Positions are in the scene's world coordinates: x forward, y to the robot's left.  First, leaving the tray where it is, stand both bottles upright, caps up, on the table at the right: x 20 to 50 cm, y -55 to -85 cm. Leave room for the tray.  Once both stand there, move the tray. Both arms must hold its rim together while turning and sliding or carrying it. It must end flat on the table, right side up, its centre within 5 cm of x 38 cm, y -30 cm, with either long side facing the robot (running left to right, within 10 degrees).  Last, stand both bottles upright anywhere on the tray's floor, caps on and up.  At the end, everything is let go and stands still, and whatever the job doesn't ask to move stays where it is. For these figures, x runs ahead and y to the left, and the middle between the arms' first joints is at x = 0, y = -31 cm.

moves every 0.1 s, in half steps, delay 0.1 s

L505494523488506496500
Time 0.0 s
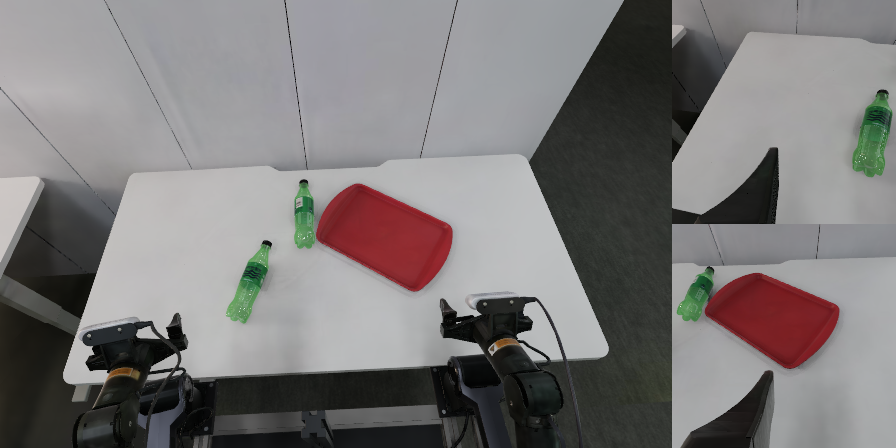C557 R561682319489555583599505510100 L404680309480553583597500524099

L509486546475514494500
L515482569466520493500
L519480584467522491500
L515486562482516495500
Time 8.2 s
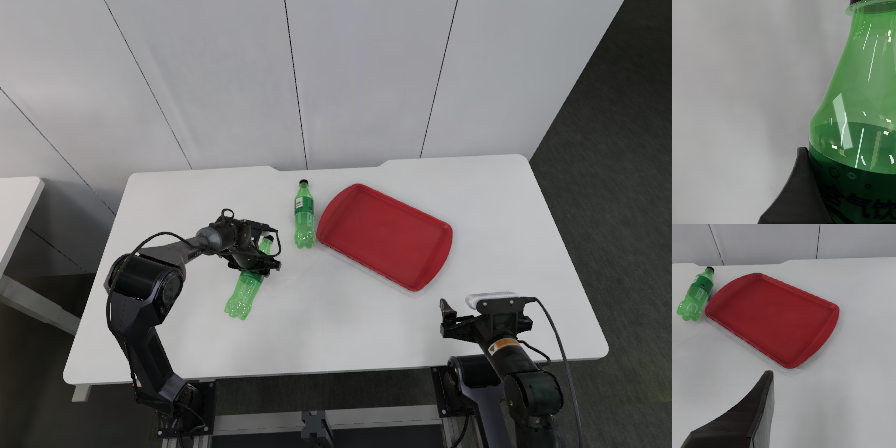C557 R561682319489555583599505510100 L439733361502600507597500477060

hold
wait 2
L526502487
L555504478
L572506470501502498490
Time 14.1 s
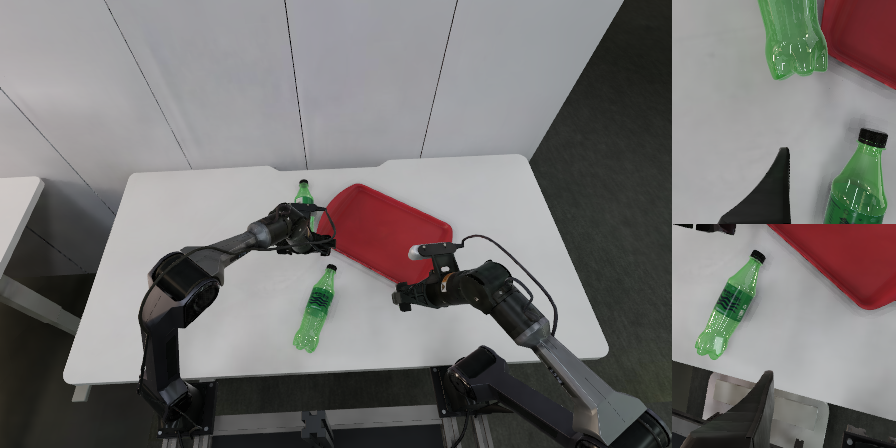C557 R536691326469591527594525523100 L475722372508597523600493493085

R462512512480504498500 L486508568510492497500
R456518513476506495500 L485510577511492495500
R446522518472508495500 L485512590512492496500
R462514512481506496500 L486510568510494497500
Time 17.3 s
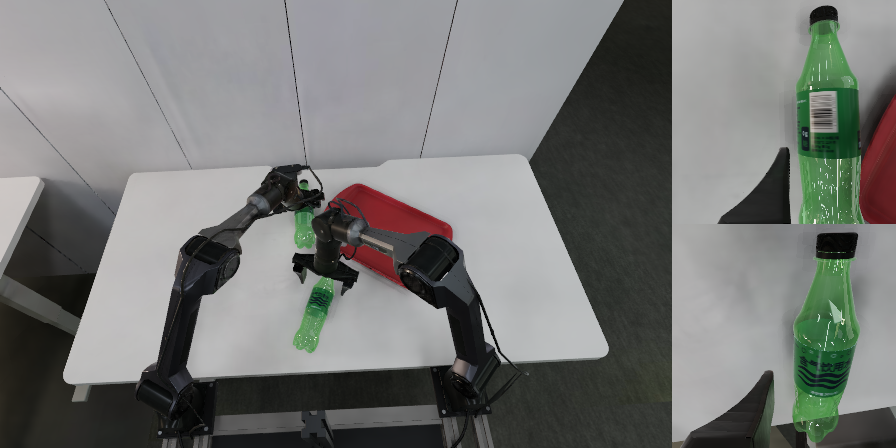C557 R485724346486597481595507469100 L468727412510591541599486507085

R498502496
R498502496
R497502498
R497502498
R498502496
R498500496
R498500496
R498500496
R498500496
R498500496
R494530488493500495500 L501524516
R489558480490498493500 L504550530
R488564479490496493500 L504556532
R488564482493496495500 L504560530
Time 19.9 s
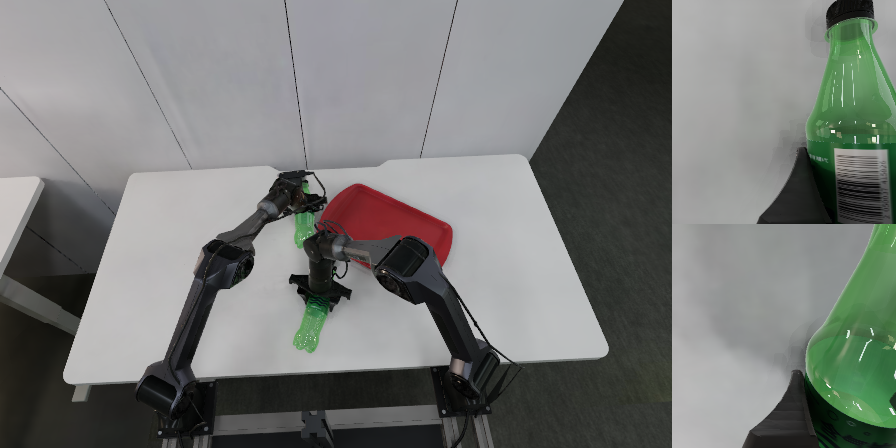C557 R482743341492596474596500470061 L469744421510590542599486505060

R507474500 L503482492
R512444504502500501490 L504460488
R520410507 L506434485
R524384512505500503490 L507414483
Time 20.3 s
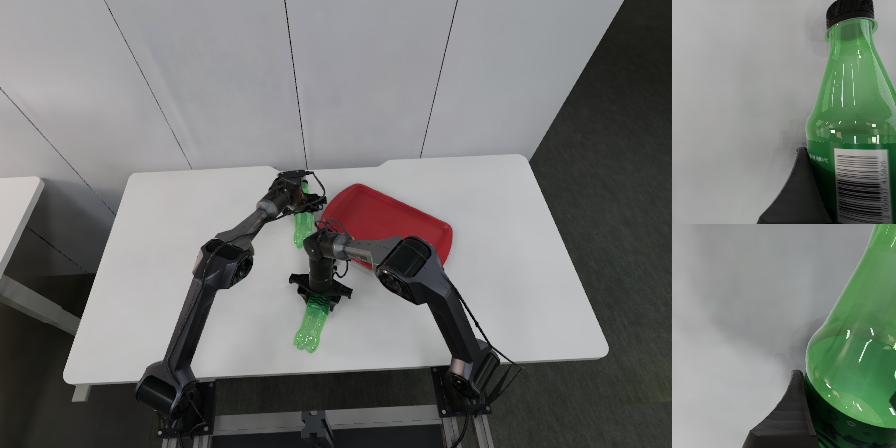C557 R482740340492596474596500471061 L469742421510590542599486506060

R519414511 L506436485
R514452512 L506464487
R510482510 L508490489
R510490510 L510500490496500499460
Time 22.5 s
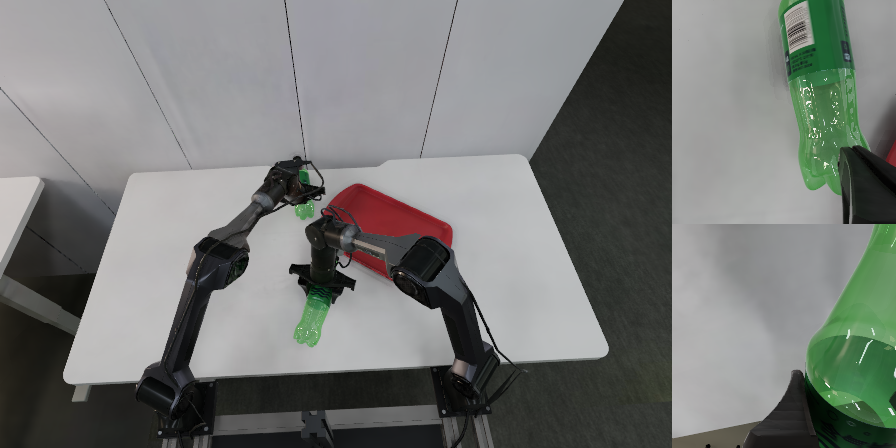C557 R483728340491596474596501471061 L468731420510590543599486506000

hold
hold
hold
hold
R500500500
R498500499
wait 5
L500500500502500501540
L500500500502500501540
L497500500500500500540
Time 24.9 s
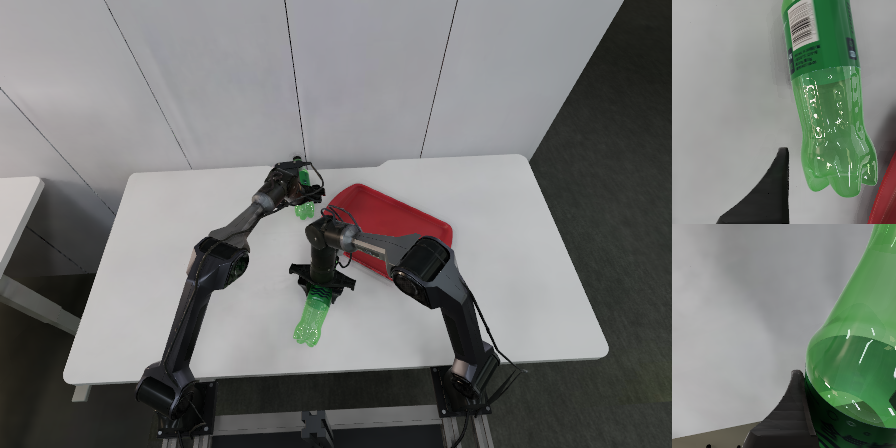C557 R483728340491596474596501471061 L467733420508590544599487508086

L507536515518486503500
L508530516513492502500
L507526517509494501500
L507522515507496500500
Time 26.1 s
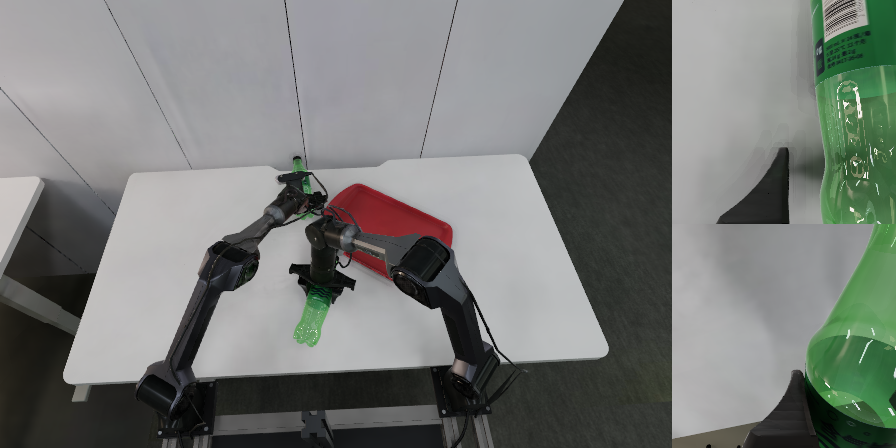C557 R483728340491596474596501471061 L467745425499585553598490518086

L509496504
L510496502
L510496502
L510496502
L510496502
L510496502
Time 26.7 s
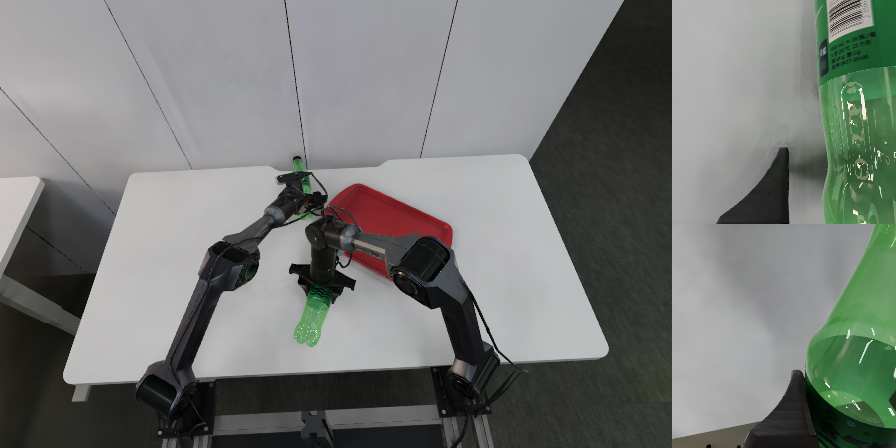C557 R483728340491596474596501471061 L466745426499585553598490519086

L509496501
L506498502
L506498502
L506498502
L506498502
L506498502
L506498502
L506498502
L506498502
L506496502
L506498502
L504498501500502500494
L504498501500502500494
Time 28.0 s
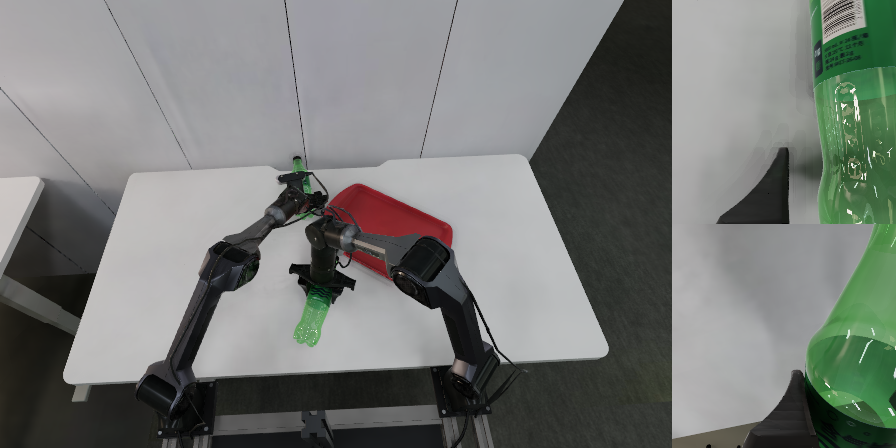C557 R483728340491596474596501471061 L467745426499584554598489518083

L504498501500502500488
L503500500500500500488
L503502500500500500488
L501502498500500500488
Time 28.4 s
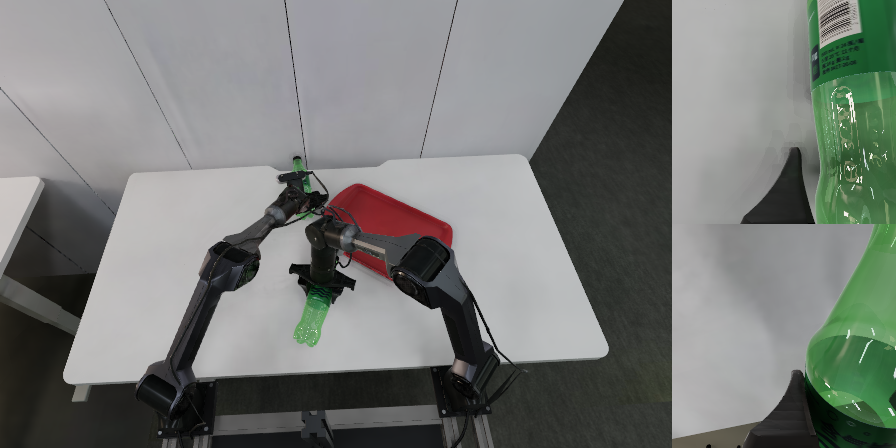C557 R483728340491596474596501471061 L467745426499584554598489518067

L502500497500502500488
L501500498500502500488
L501502498500502500488
L501500498500500500488
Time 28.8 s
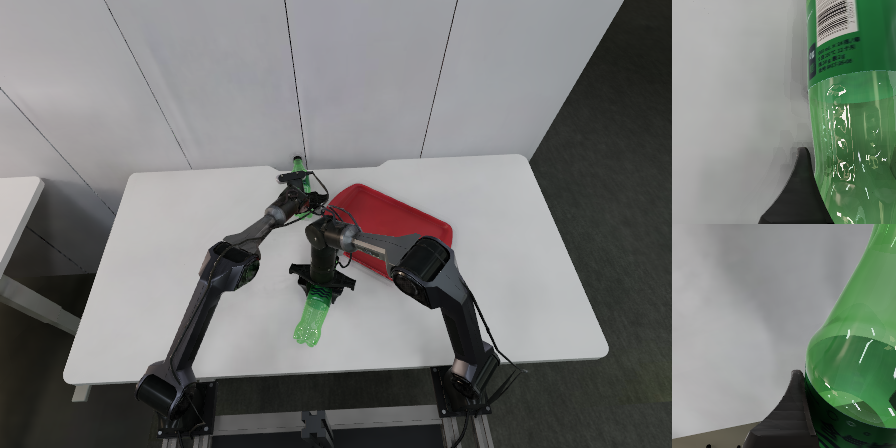C557 R483728340491596474596501471061 L467745426499584554598489518059

L501500498500500500494
L501500498500500500494
L504488488500502500494
L505476479500500500504
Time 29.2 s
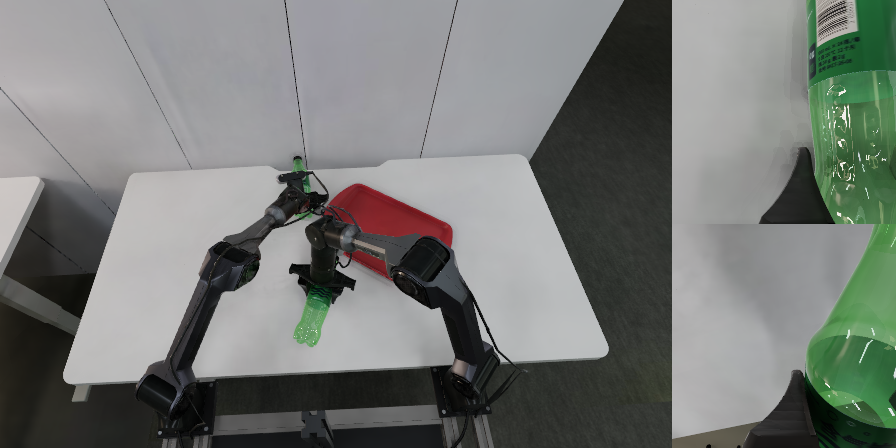C557 R483728340491596474596501471061 L467745426499584554598489518059

L507462469
L511448466
L513432465
L514426463
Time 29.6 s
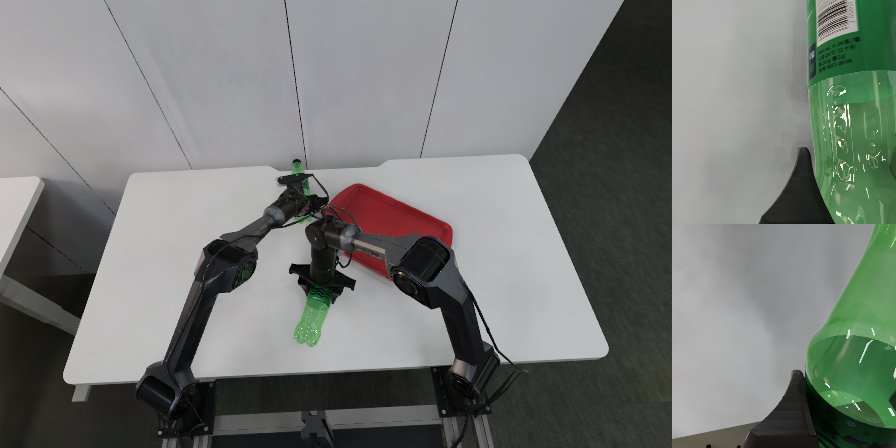C557 R483728340491596474596501471061 L467741420498585552598491519059

L510444475
L508466489
L504484498
L502490501
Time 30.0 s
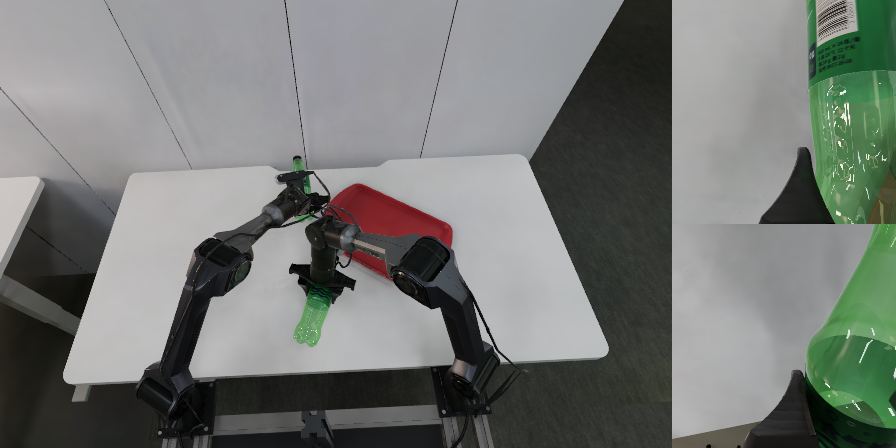C557 R483728340491596474596501471061 L469734416499585553598490518059

L502490501
L502488501
L502488501
L503488502
L502488504
L502488504
L503488502
L503486502
L502488504
R524486515508502506490 L503488502
R546474528518504513490 L503488502
R558464536525506517490 L502488504
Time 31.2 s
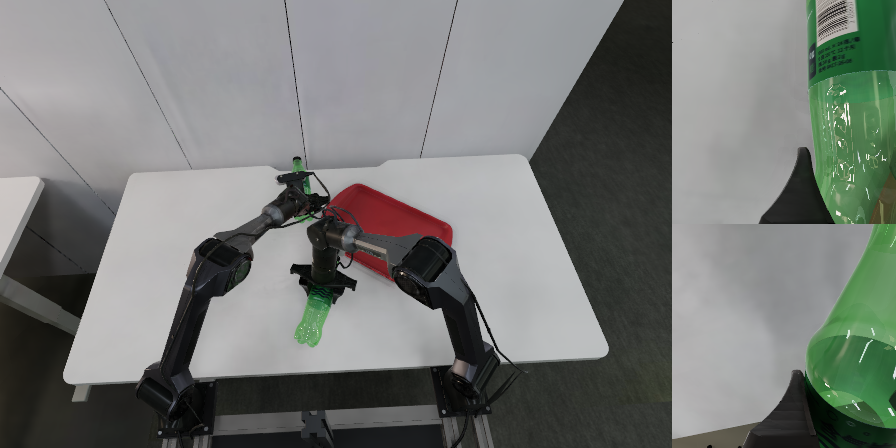C557 R485727341489596476595503470061 L469734416499585553598490519059

R562458544529504521490 L503488502
R564458545532504520490 L503488502
R557462540530502516490 L503488502
R553466540530504514490 L504482473500512500500
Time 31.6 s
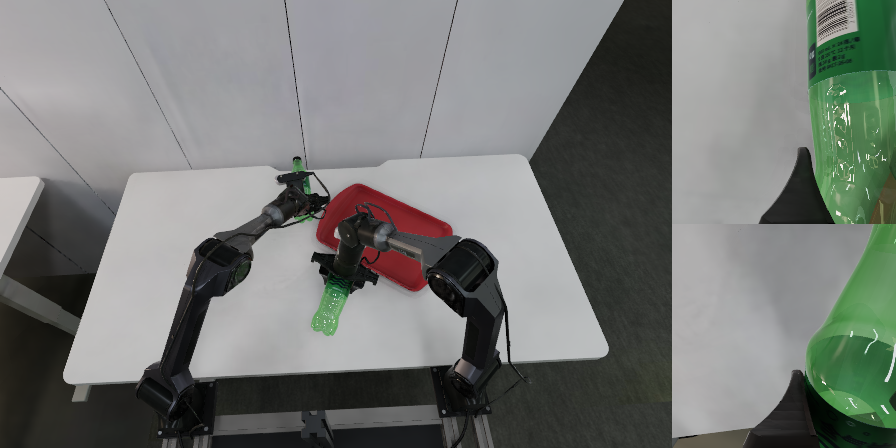C557 R496721346479597490593517467061 L469734416499585553598490519059

R551468539530504514490 L509478443497520498500
R554468538531504512490 L513474423497528498500
R538476529523500509490 L516478443497522498500
R538476529524500507490 L516482443498522496500
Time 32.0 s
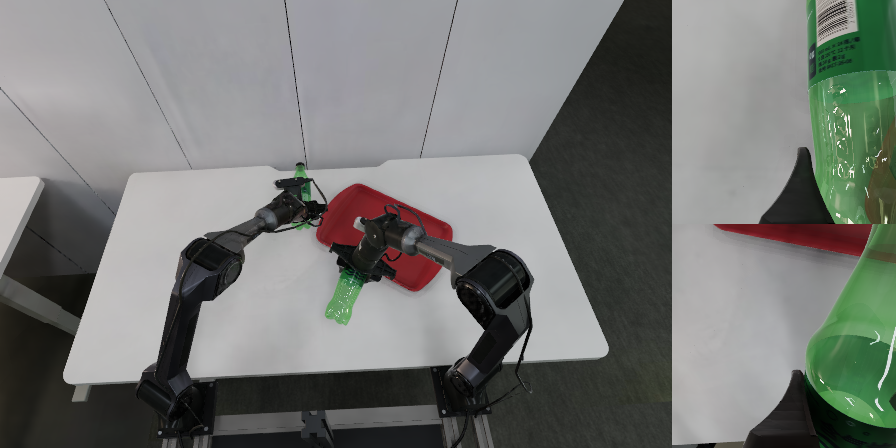C557 R505717352472596505590528466061 L469732407504586551599490510059

R543474533529502508490 L514484432498524496500
R551470536531504507490 L513484419498528496500
R535476530525502506490 L514486442500522497500
R537478531527502504490 L514488442501522496500
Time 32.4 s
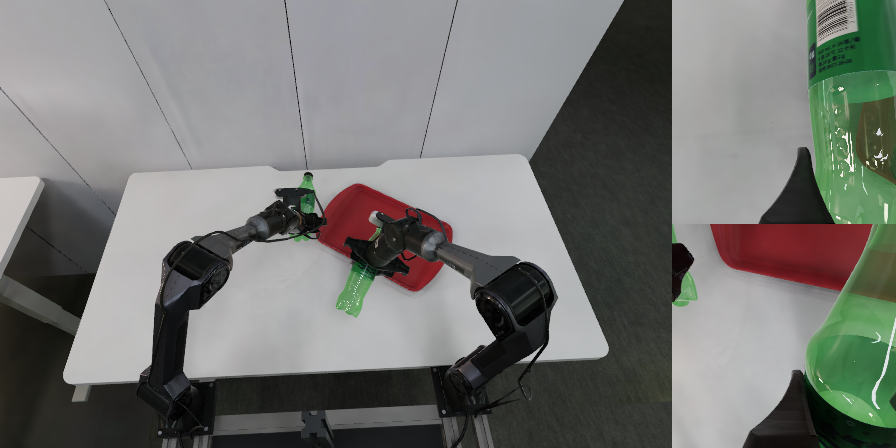C557 R512713356469593518588536468061 L470730396511587547599489497059

R545476534529504504490 L514490432502522494500
R554474538532504503490 L514490417502526494500
R539476532526502501490 L513492440502520497500
R539476532527502500490 L513494440502520497500
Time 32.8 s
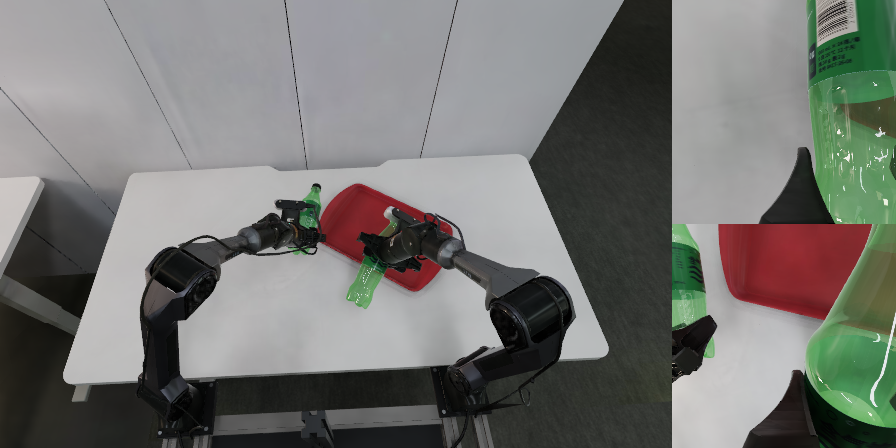C557 R520711360468589531586541470061 L471729384518587545598487485059

R546476535530504499490 L513496433503522495500
R556474539533506499490 L513496419505526496500
R541478532526504498490 L513496440505520496500
R542478534527504497490 L513498440505520496500
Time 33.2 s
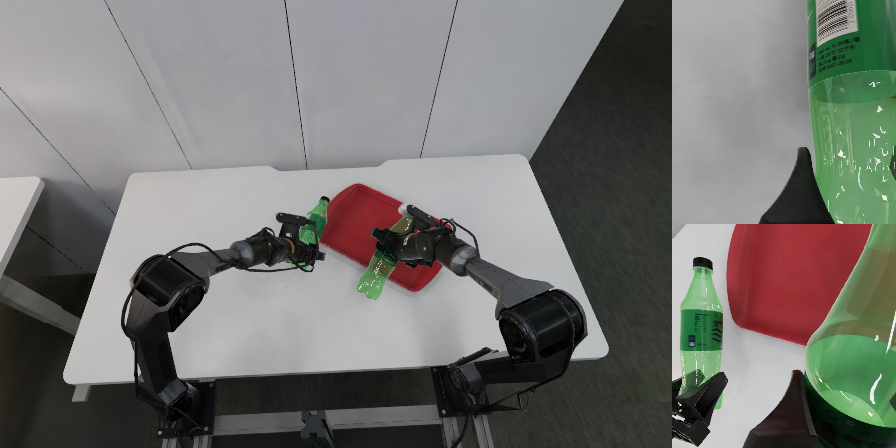C557 R527709365469585544585545472061 L472729372525587543595487473059

R550476537529504494490 L510500434505522496500
R559474541535506493490 L510504419504524498500
R543478533527504492490 L510502441504518498500
R546478535526504491490 L510504441506520499500
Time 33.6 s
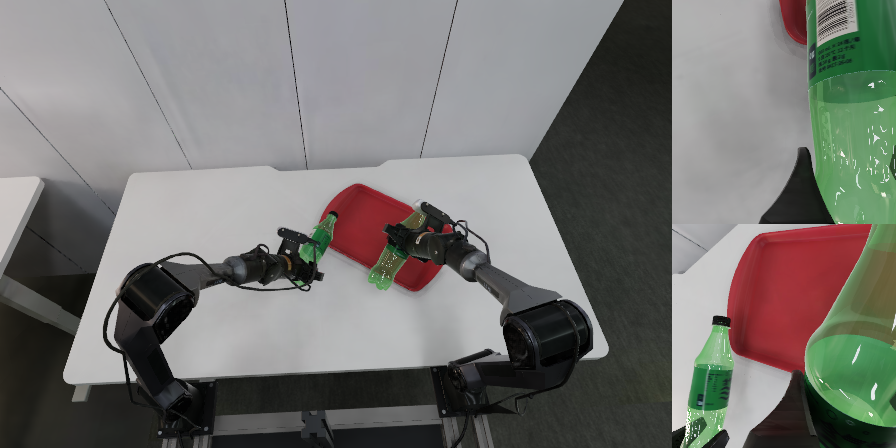C557 R535707370473579555585547474061 L474730360530586541591486461059

R554476538527506490490 L510506434508522499500
R565474543531508487490 L512510420508526499500
R546478535527504490490 L510508441506520499500
R551478536526504487490 L509510443506522502500
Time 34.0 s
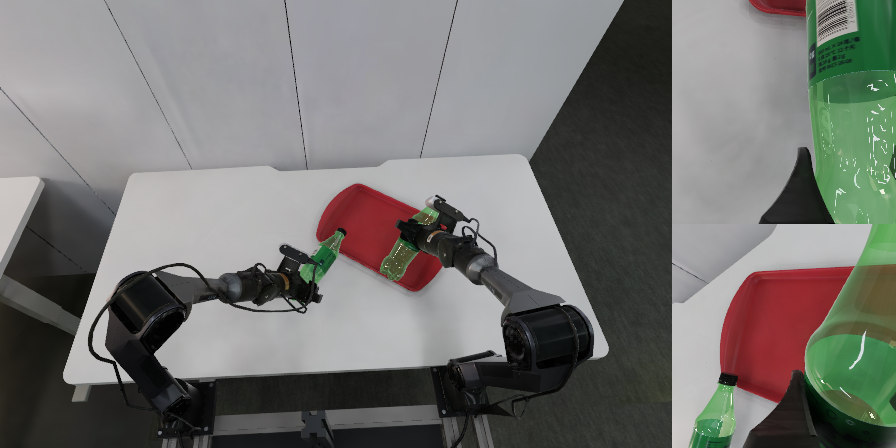C557 R544705375480573565586546476061 L475731349535585539586487450059

R560478540527506482490 L509512435508526503500
R571480545528508481490 L509518421509530504500
R549484535520504485490 L506512446509520501500
R551490536520504482490 L504522463507514500500
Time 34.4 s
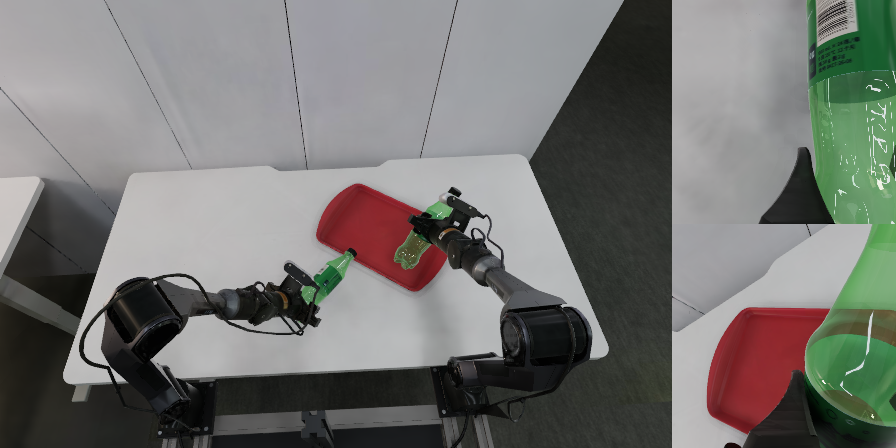C557 R554703380488565575588543477060 L476734337539585535577490437059

R560494540519506479490 L504530471506512499500
R574494547523508477490 L504544463504514501500
R553492535519506484490 L501536471502510501500
R553492535517506483490 L499532484
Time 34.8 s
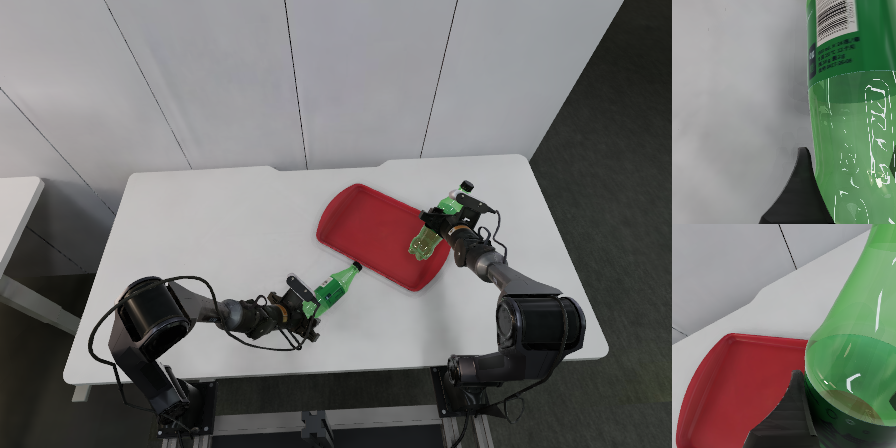C557 R564703386497558581591536477060 L477739332542584535572492431059

R561496538518506478490 L501530496
R575496546520508472490 L500536497
R557492538517506480490 L498528496
R557488540518506478490 L498516496
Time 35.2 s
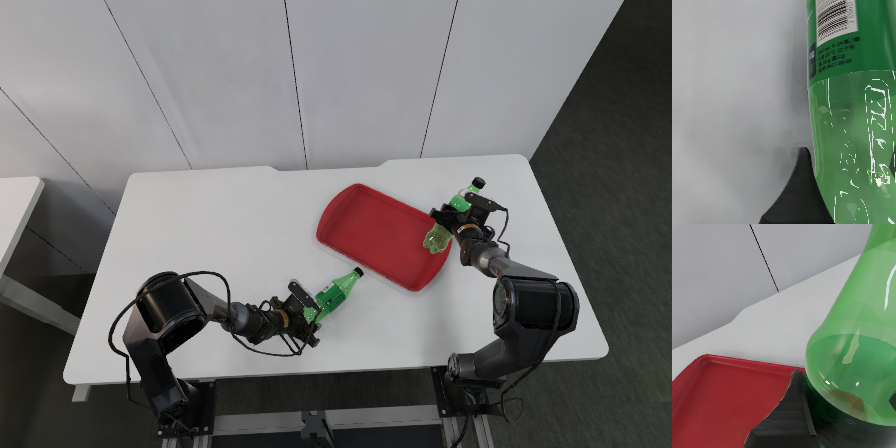C557 R573705391506553585593528476060 L477743331543584535571493430059

R567488544519506477490 L498508496
R579490551520508472490 L498506496
R557488540518506478490 L495506497
R557492540517504475490 L495506497
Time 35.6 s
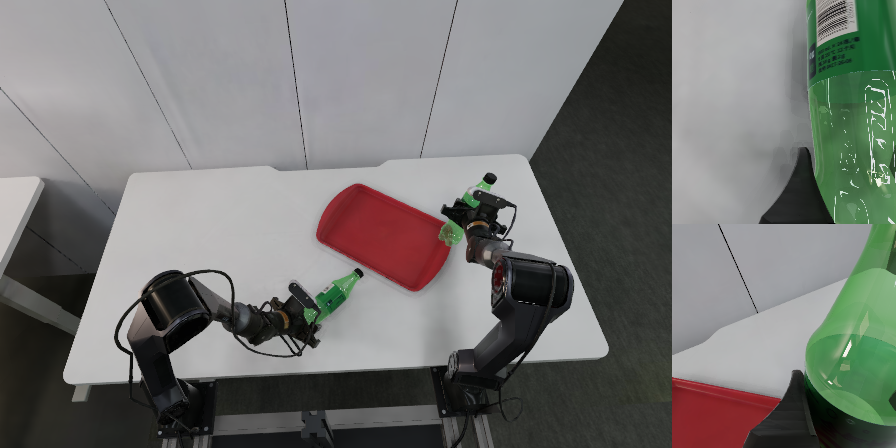C557 R584706397515546587594520474060 L477744331543583535571493430059

R564496545517504473490 L495506497
R574498547518506471490 L495506497
R556492539516504477490 L495506497
R544500531514502480490 L497504498
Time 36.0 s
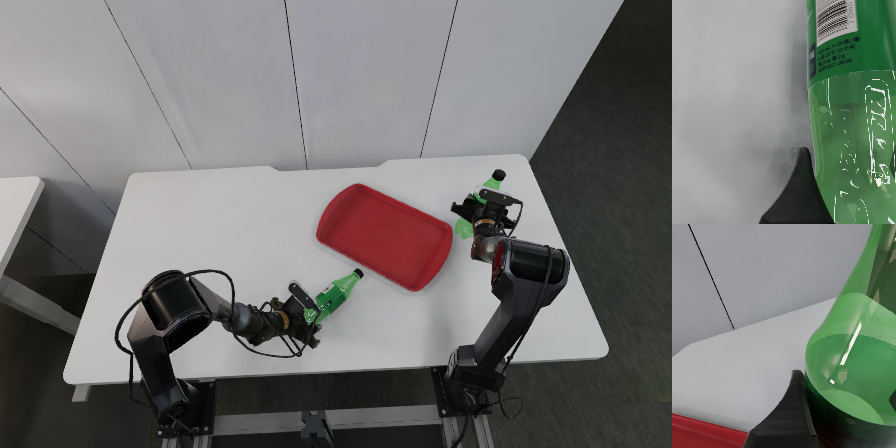C557 R595709403524538590595509471060 L477744331543583535571493430059

R535508527513502482490 L497504498
R532514525512502484490 L497504498
R527510524512500484490 L497504498
R523504519509500487490 L497504498
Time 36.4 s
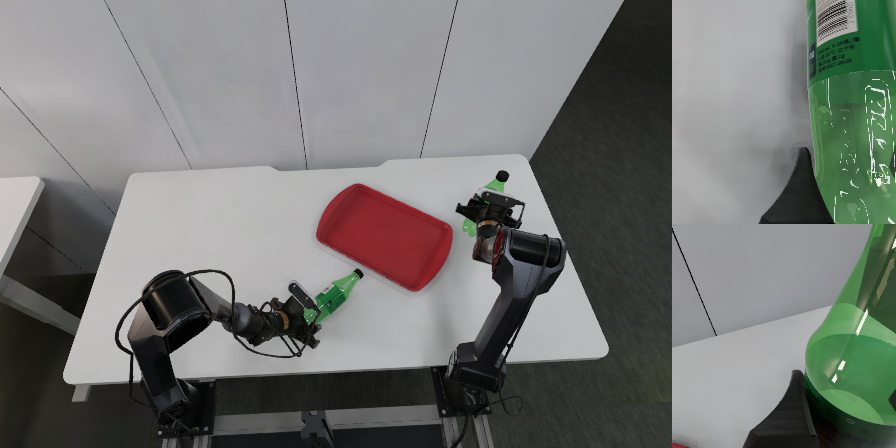C557 R600713405527534590595505470060 L477744331543583535571493430059

R516500516508500489490 L497504498
R508500513506500492490 L497504498
R505502511507500493490 L498502499
R504502508506500495490
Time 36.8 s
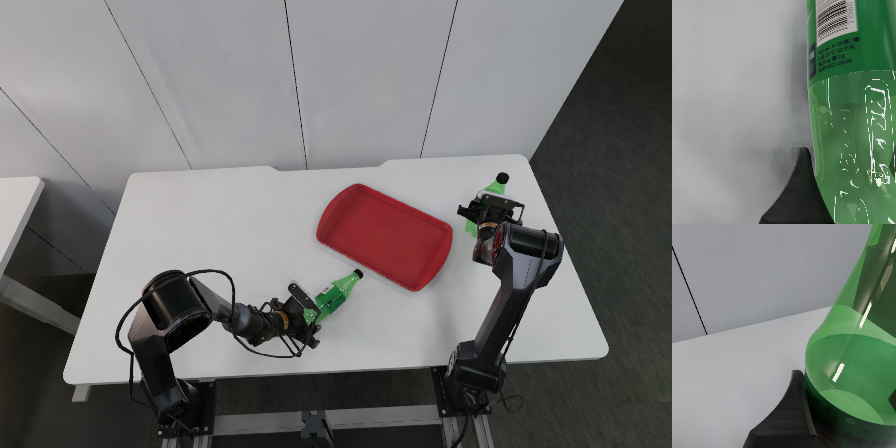C557 R602716407528532591595502470060 L477744330543583535571493430059

R504502508506500495490
R504506508503500495490
R503506507
R502506504
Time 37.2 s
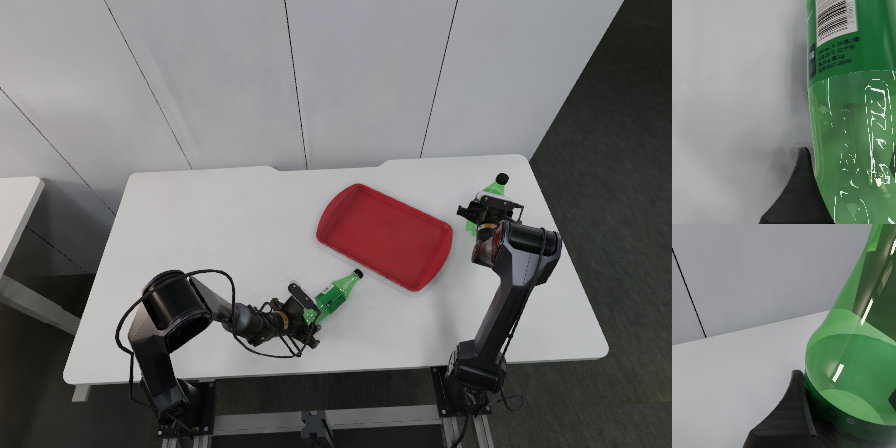C557 R602716408529529591595501470060 L477744330543583535571493430059

R502506504
R502506504
R500506503
R502506501
R502506501
R500504503
R500504503
R502506501
R502506501
R502506501
R500504503
R502510501 L498502499499500502527
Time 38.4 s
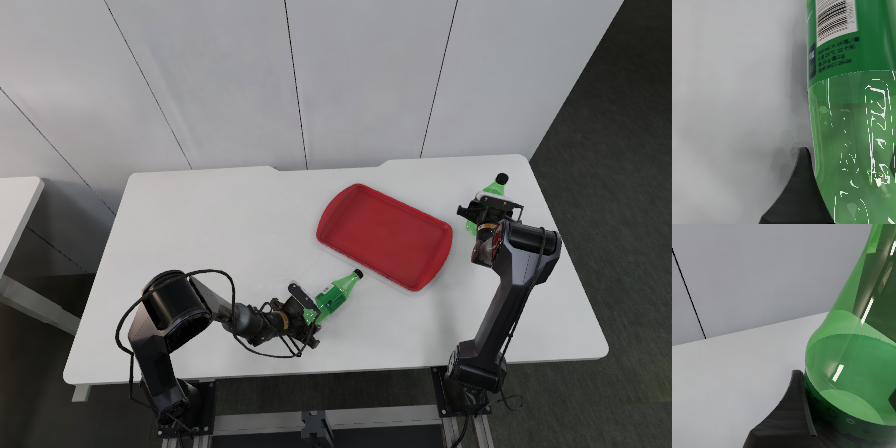C557 R602716408529528592595501470060 L477744330543583535571493430059

R502514501 L498502499499500502527
R500512503500500500529 L486476488500500500516
R502512501498500499529 L473450479
R500512500497500500523 L477454481
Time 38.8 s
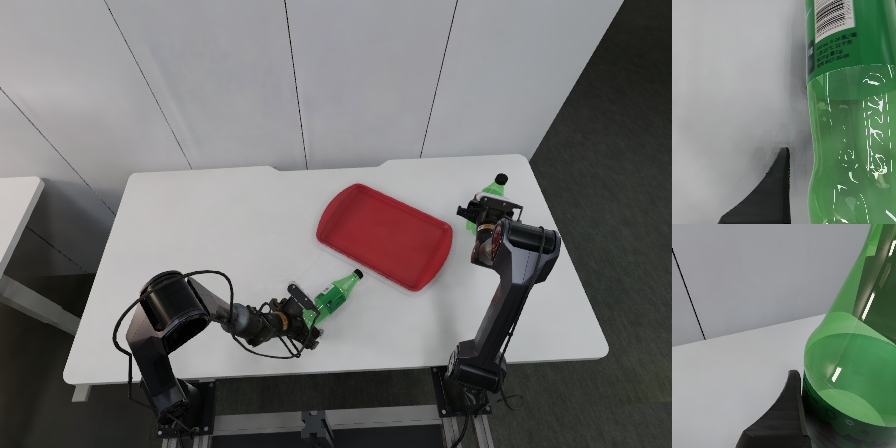C557 R602718408529528592595501470084 L475742329543584534571492430085

R493492475500500500515 L478446499499496502500
R484478450500500500511 L478434517496492502500
R484474450501500498506 L482440519497492500500
R477466452500500503500 L495454545497486500500
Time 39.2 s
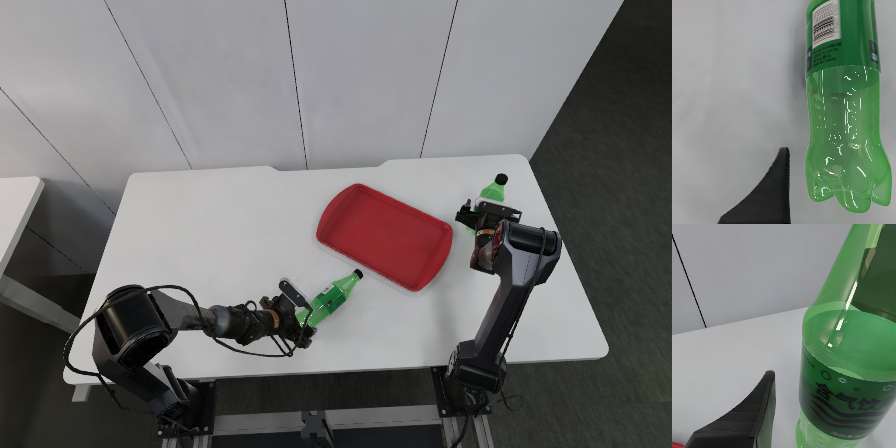C557 R600718402528531591595501470099 L472733329541585534573492433085

R471468450500498507500 L506466568496484502500
R463472445498498510500 L512466584494480501500
R457490460492498519500 L511472589493480503480
R451506480488498524500 L509480587492482504480
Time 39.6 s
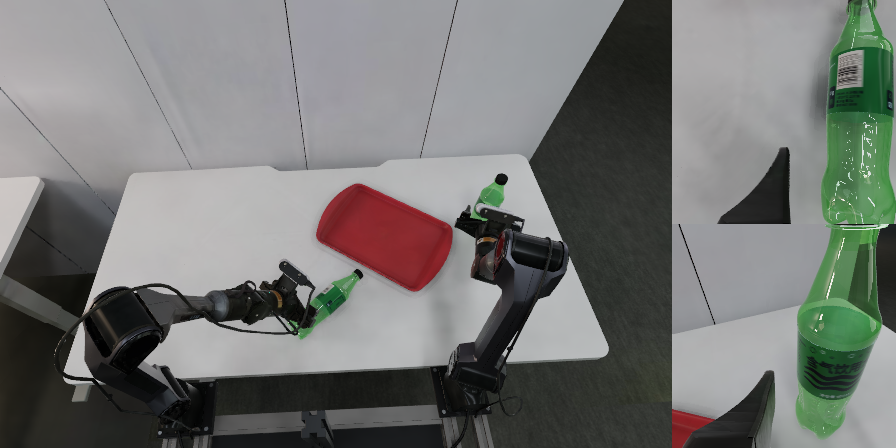C557 R597714394527533590595504470099 L474728338537586535579491439080

R450516491488500528500 L509484585491484506491
R450520494486500530500 L509484587491484506500
R449522493484500530500 L508486589491486506500
R450520494484500530500 L507488588491486506500
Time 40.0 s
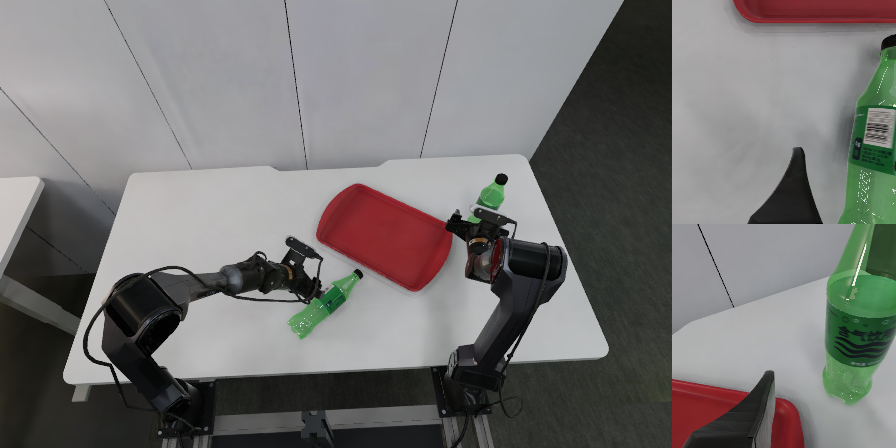C557 R588717392520544587594515470099 L476726352532589534584490447066

R446516496485500528500 L507490588493486507500
R445512498485502528500 L508492589494486508500
R444510500486502527500 L507492588494486508500
R441510497483502527500 L505494589494486508500
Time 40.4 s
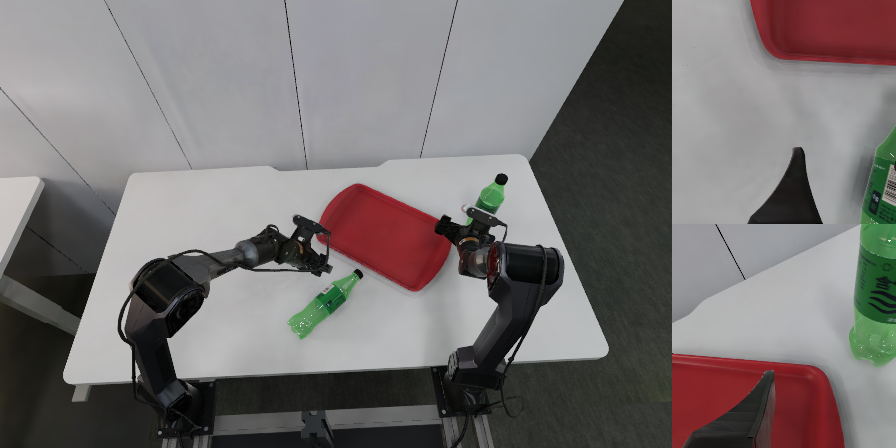C557 R578722390511558581591527468099 L480726368525592531589492455066

R437510495483500527500 L504496588494486508500
R437510492482500526500 L502498587494486508500
R435510491482502526500 L502500587496486509500
R431508490480502525500 L504502588499486509500
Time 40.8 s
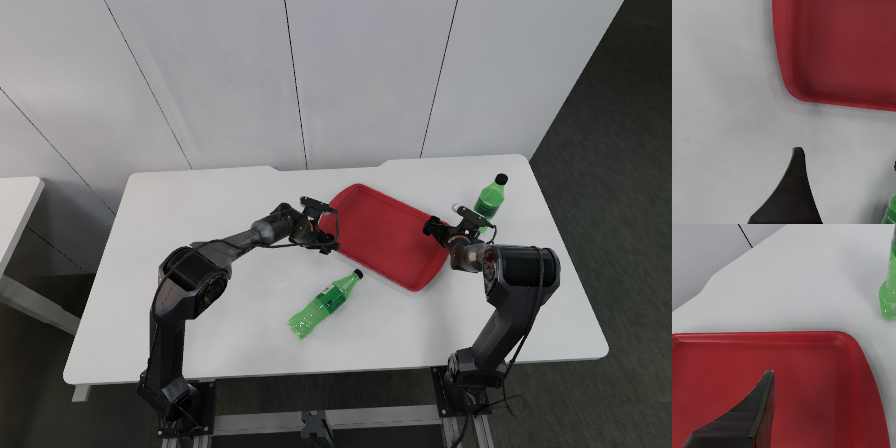C557 R570725388504567574587535464099 L482727381519594530592494460066

R432508489480502525500 L502504587500486507500
R429506486480500525500 L502506587501484506500
R428506484478502524500 L501506589503484507500
R428504484479500522500 L501506586504484505500
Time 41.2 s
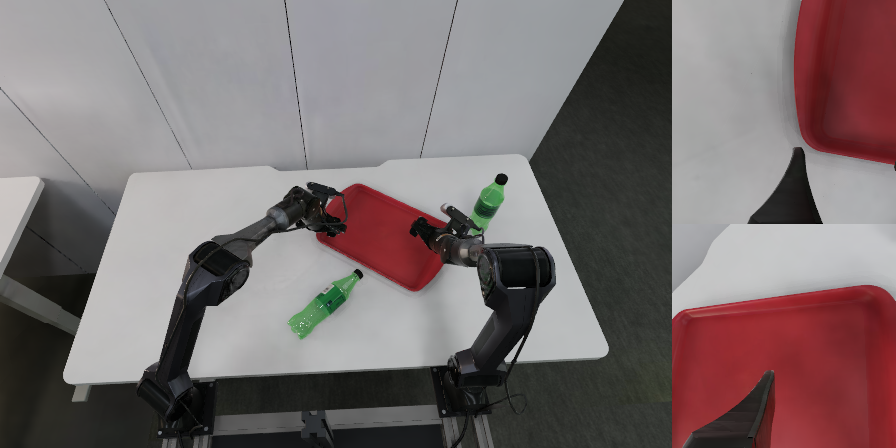C557 R557728385494577563580541457099 L485731397513594530595497468066

R422502479475500522500 L494500557502490504500
R417502476474500523500 L488494528500494503500
R424502476475500519500 L486488512
R424502473473502518500 L490484510
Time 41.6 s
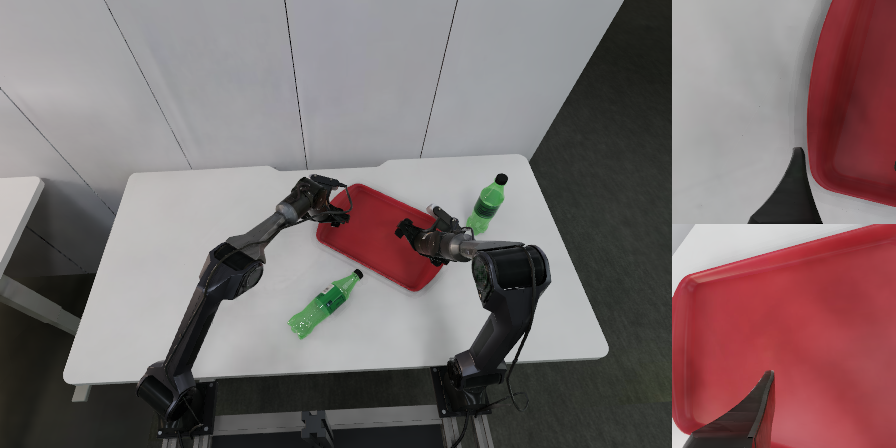C557 R547730382485584553576544452099 L486733403510595531596499472066

R423504467471500516500 L490484510
R427506468471498514500 L490486510
R426508463469498513500 L490486510
R421506459466500513500 L490486510
